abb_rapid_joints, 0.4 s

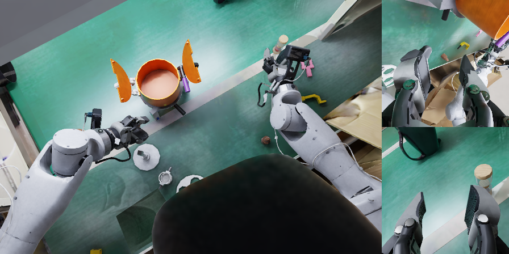R joints -94 -55 81 -104 -31 33 -6, 485 -392 145, 92 -29 -26, -36 -87 -33, 51. L joints 34 -37 -22 -102 -66 39 -20, 409 84 176, 17 -70 -70, 55 -51 65, 32. Camera 192 19 1037, 18 -7 -98, -37 -93 0
T_ROB_R: MoveAbsJ [-94.4,-55.1,81.0,-103.8,-31.5,32.5,-6.3], vmax, fine, tool0;
T_ROB_R: g_MoveTo 51.4;
T_ROB_L: MoveAbsJ [33.6,-36.9,-22.0,-102.3,-66.2,39.0,-20.2], vmax, fine, tool0;
T_ROB_L: g_MoveTo 31.9;

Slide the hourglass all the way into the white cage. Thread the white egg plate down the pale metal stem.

T_ROB_R: MoveAbsJ [-87.3,-54.4,73.6,-96.6,-41.7,46.4,-4.2], vmax, fine, tool0;
T_ROB_R: g_MoveTo 52.3;
T_ROB_L: MoveAbsJ [33.2,-42.7,-25.9,-112.2,-95.2,57.2,20.6], vmax, fine, tool0;
T_ROB_L: g_MoveTo 31.5;
